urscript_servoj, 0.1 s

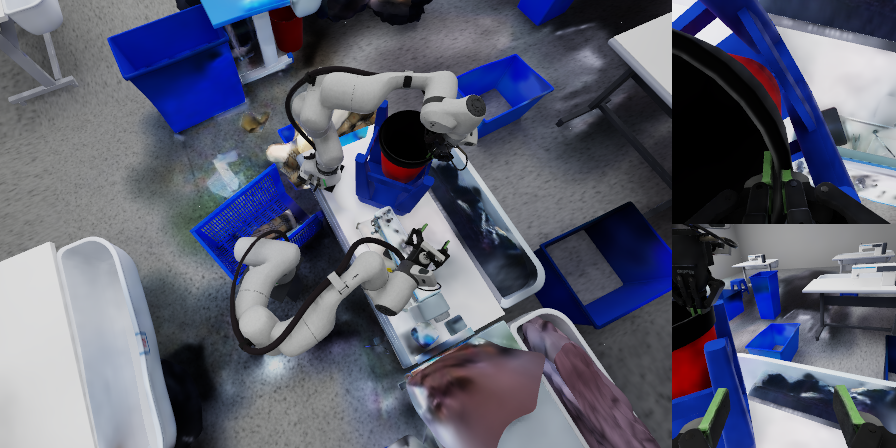R joints -74 69 107 -130 2 161 -59, 556 4 1230, 22 96 -15, 97 -24 -10, 85. L joints 40 -17 -33 -103 -5 81 -54, 441 300 1210, -13 5 -99, 89 -43 -14, 4. Camera 372 -455 2337, -13 29 -95, 91 41 0
servoj([-1.2891, 1.2090, 1.8683, -2.2723, 0.0422, 2.8049, -1.0324]) # right
rq_move(2) # right
servoj([0.6993, -0.2930, -0.5702, -1.7959, -0.0827, 1.4222, -0.9364]) # left
rq_move(242) # left

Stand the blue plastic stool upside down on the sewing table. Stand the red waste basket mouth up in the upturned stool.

rq_move(0) # right
servoj([0.7013, -0.3417, -0.5608, -1.8999, -0.0895, 1.4731, -0.9492]) # left
rq_move(255) # left
